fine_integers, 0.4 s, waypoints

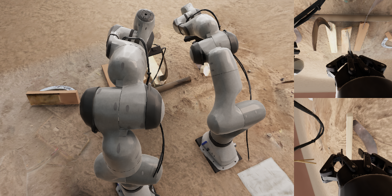R 558 -551 91, -62 -27 -74, 61 42 -67, 64. L 554 -34 311, 34 -1 -94, 4 100 0, 4. Camera -182 255 1132, 47 -22 -86, -42 -91 0
55787,-55076,9112,-12548,-22499,7970,6399,55448,-3374,31148,564,27908,-107,436

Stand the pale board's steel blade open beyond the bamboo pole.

55780,-55062,9099,-12547,-22509,7971,6382,50737,-3276,27060,557,28234,-130,20
